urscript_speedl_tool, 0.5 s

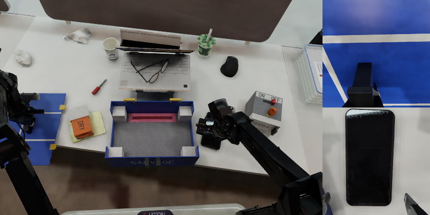R 244 779 330, 10 95 29, 96 -1 -28, 87. L -506 815 373, 1 98 -20, 100 0 3, 15. Camera 850, 3 87 49, 100 -4 0

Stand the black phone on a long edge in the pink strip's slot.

speedl(in_tool([0.001, -0.005, 0.078, 0.01, 0.00, 0.00]), a=5) # right
rq_move(0) # right
speedl(in_tool([0.000, -0.001, -0.002, 0.00, 0.00, 0.01]), a=5) # left
rq_move(139) # left
